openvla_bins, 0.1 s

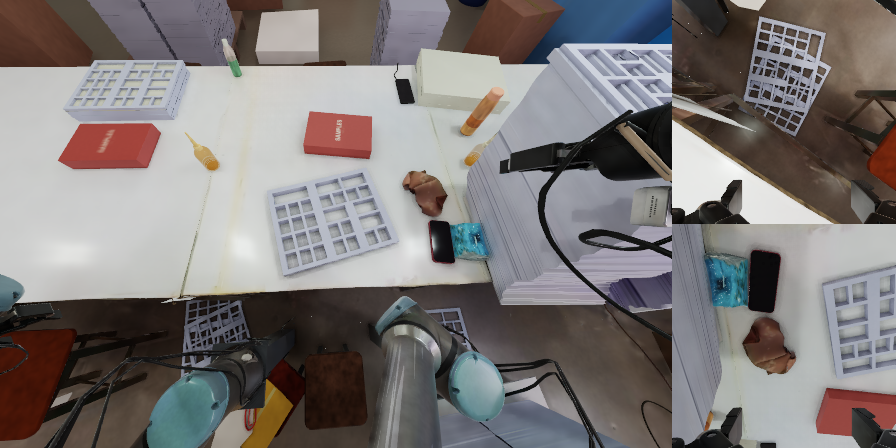R 338 -102 351, -3 -11 99, -100 3 -3, 87. L -733 252 484, -18 33 93, -78 53 -34, 88. Camera 1436, 3 -38 -92

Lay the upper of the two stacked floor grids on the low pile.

128 128 128 128 128 128 255 128 151 131 128 129 121 255
